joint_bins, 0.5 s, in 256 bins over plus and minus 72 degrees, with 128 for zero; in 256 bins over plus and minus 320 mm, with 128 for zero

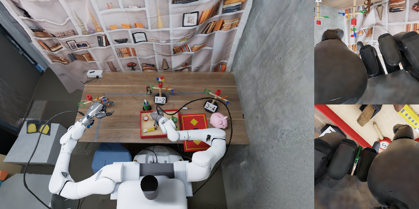R joints -6 -45 -85 -141 -57 -62 61, 419 13 148, -2 -2 -100, -98 -18 3, 38, tips -40 -140 234, -38 -188 234, -9 -140 134, 11 -142 126, 27 -153 114. L joints 97 66 -30 -99 -7 -43 -3, 449 300 327, 26 -77 -59, 92 2 39, 36, tips -41 147 228, -41 192 229, -13 148 138, 9 151 137, 24 157 120. Camera -110 -33 1416, 47 2 -88, 0 -100 -2

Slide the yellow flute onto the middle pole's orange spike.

119 131 122 130 116 123 121 109 128 128 128 128 128 128 128 128 128 128 128 128 128 128 128 128 128 128 128 128 128 128 98 128 128 128 128 128 128 128 128 128 128 128 128 128 128 128
